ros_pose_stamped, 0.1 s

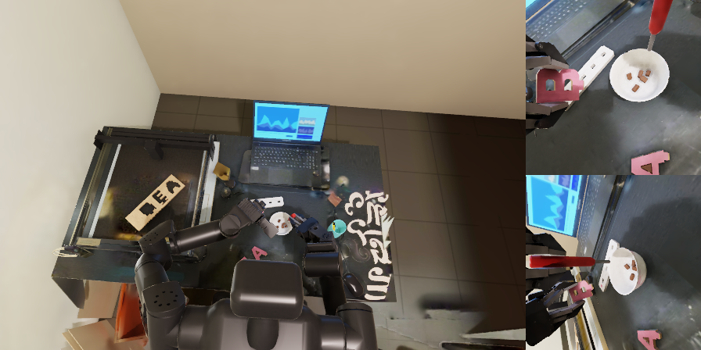R 397 -108 195, 58 52 -62, -65 76 2, 16. L 443 47 129, 34 -11 -93, -68 65 -33, 45. Camera 55 17 1363, 41 1 -91, 8 -100 2
right_pose: {position: {x: 0.3966, y: -0.1085, z: 0.1953}, orientation: {x: -0.309, y: 0.846, z: 0.160, w: 0.404}}
right_gripper: {position: 0.0160}
left_pose: {position: {x: 0.4434, y: 0.0468, z: 0.1292}, orientation: {x: -0.398, y: 0.899, z: -0.124, w: 0.136}}
left_gripper: {position: 0.0454}

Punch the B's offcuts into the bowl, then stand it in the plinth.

right_pose: {position: {x: 0.3938, y: -0.1078, z: 0.1953}, orientation: {x: -0.308, y: 0.846, z: 0.153, w: 0.407}}
right_gripper: {position: 0.0000}
left_pose: {position: {x: 0.4614, y: 0.0671, z: 0.1233}, orientation: {x: -0.290, y: 0.925, z: -0.064, w: 0.236}}
left_gripper: {position: 0.0000}
